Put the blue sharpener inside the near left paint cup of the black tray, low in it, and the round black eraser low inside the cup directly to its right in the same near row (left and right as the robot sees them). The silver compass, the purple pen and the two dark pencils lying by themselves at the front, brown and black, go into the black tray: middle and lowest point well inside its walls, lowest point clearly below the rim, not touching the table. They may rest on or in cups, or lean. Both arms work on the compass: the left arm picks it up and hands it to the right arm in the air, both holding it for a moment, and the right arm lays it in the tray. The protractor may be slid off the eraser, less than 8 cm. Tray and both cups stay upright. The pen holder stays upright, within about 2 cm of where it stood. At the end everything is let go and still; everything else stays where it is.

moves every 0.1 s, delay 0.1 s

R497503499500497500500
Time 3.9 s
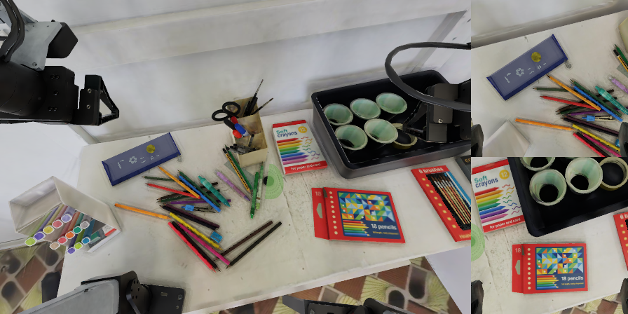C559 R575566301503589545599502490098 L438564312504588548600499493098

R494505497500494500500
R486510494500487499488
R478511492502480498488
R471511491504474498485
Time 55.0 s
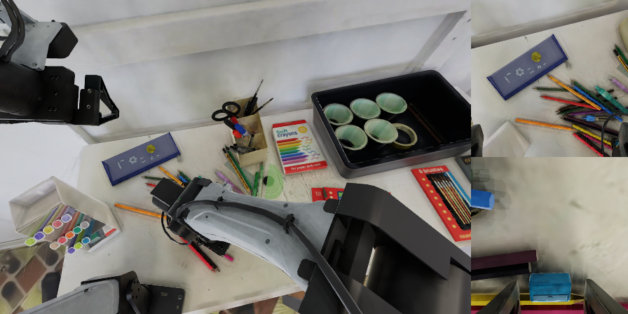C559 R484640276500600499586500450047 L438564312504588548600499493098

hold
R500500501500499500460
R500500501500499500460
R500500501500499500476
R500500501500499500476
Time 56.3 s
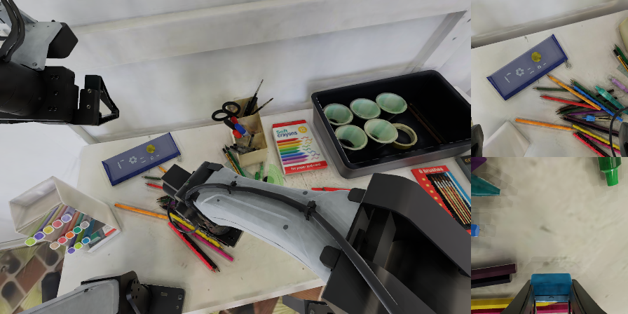C559 R491635280503600496587495451026 L438564312504588548600499493098

R524480522503498503490
R527483519503497502490
R531483519502497501490
R538481523502498501490
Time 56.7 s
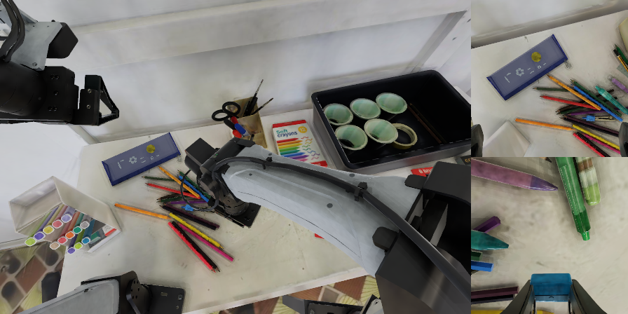C559 R499631288500600498588499452026 L438564312504588548600499493098

R528483518503498501490
R528482518503498501490
R531482519503497501490
R538479524503498501490
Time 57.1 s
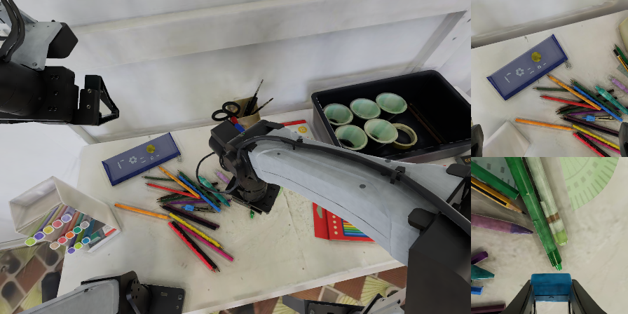C559 R508629294501600497588498453026 L438564312504588548600499493098

R528480519504498501490
R526479521504497502490
R528476525505497502490
R534473531506498502490
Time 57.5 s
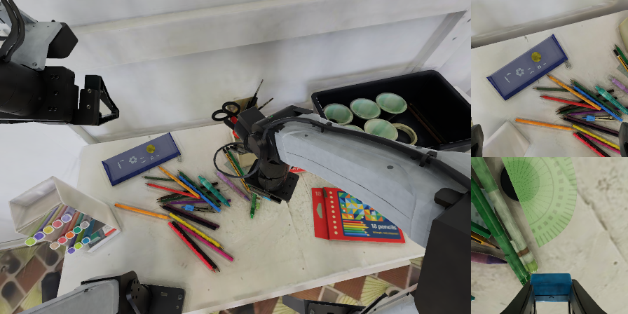C559 R518628299501600495588496453026 L438564312504588548600499493098

R523474527506498502490
R524474526506497502490
R528475527506497501490
R535475531505498501490
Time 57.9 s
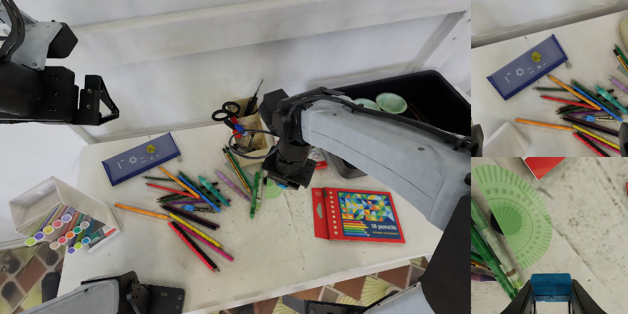C559 R527623305500600496589498454026 L438564312504588548600499493098

R526479525505498501490
R526482525504498500490
R530484525503498500490
R537482529503498500490
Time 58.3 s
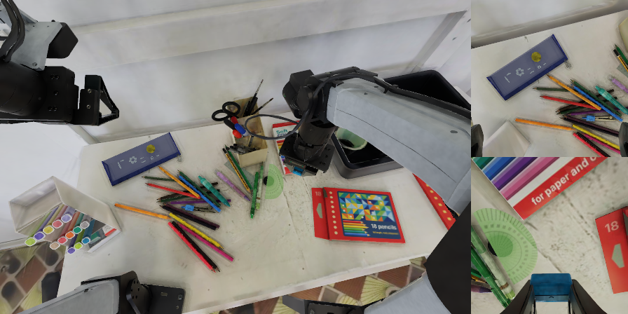C559 R536619312499600498589500455026 L438564312504588548600499493098

R528484523503498500490
R527485523503498500490
R530485524503498499490
R538484529503499499490
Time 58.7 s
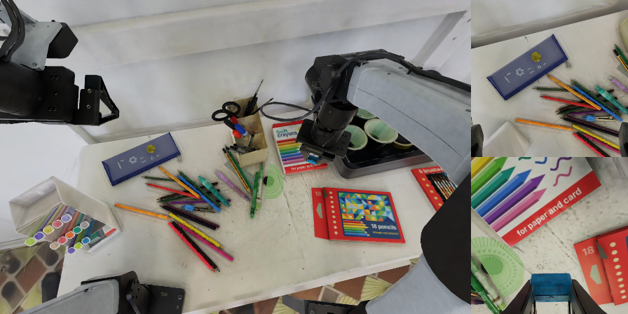C559 R545617319499600498590500456026 L438564312504588548600499493098

R530486522503499499490
R530487522503498499490
R533488523503498499490
R540488528504498499490
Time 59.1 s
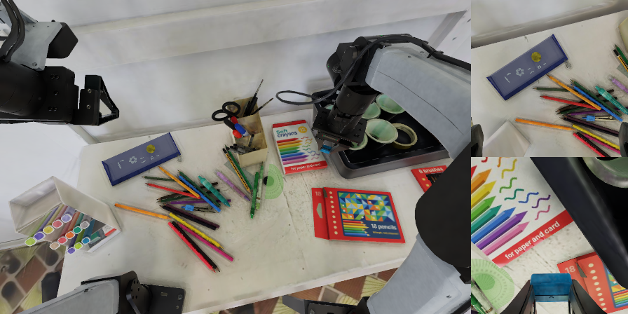C559 R555615325499600498590500456026 L438564312504588548600499493098

R532490521503499499490
R531492520503498499490
R533493522502498499490
R540495526
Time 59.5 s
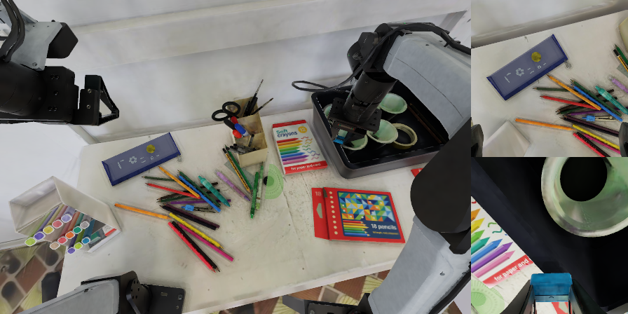C559 R564615332499600498590500457026 L438564312504588548600499493098

R532495519
R524507515503499499490
R518516513503499499490
R518522513
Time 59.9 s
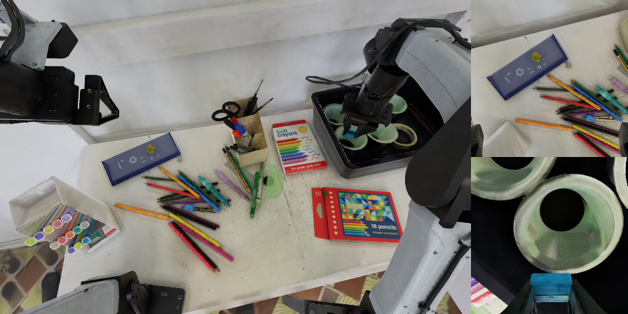C559 R573617338499600499591501458026 L438564312504588548600499493098

R516520505
R511520499
R507518498
R505517498
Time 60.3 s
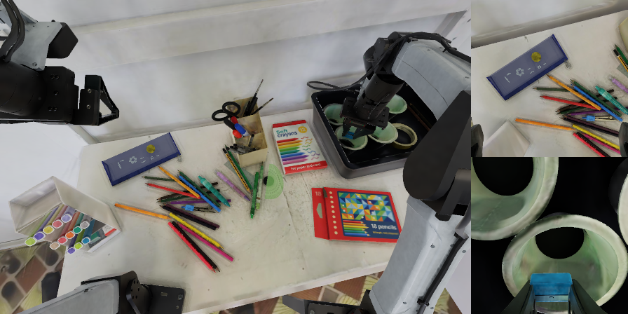C559 R575624341499600501591501459026 L438564312504588548600499493098

R505515497
R505512498
R505509498
R505508499
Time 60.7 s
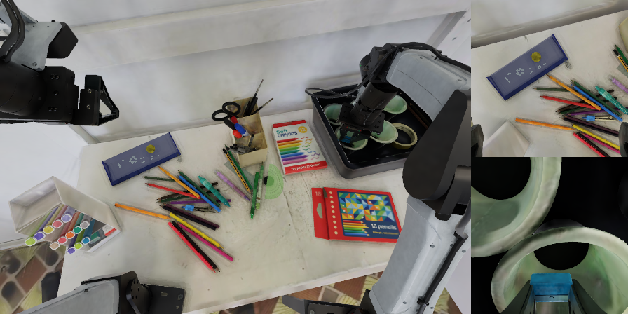C559 R575629341499600500591501459026 L438564312504588548600499493098

R505509500
R505510500
R505511499
R505508499
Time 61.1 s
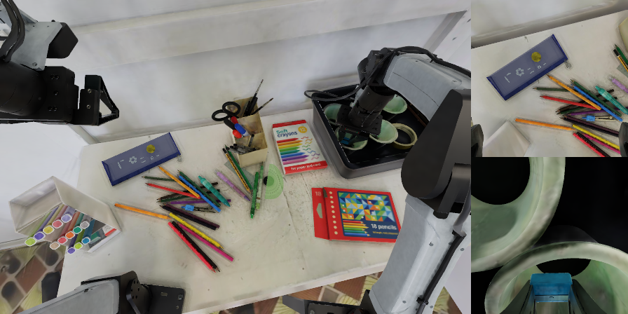C559 R576631341499600501591501459026 L438564312504588548600499493098

R505504498
R505502498
R505502499
R505502499
R505501499
R505501499
R504501499
